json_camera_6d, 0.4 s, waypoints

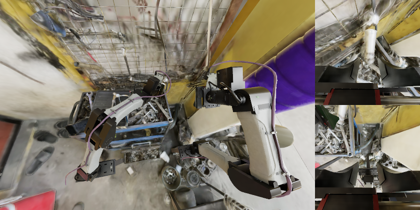R 229 -9 525, -13 -10 99, 99 -9 12, 59. L -7 -106 750, 32 -39 86, 90 40 -15, 61. Camera 731, 8 -42 -90
{"right": {"position": [0.229, -0.009, 0.525], "rotation": [-0.078, -0.991, -0.111, 0.988, -0.091, 0.125], "gripper": 0.059}, "left": {"position": [-0.007, -0.106, 0.750], "rotation": [0.287, -0.826, -0.486, 0.902, 0.404, -0.153], "gripper": 0.061}}

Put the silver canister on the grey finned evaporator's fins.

{"right": {"position": [0.230, -0.014, 0.522], "rotation": [-0.059, -0.991, -0.120, 0.987, -0.077, 0.144], "gripper": 0.060}, "left": {"position": [0.002, -0.122, 0.752], "rotation": [0.300, -0.788, -0.537, 0.902, 0.417, -0.109], "gripper": 0.061}}
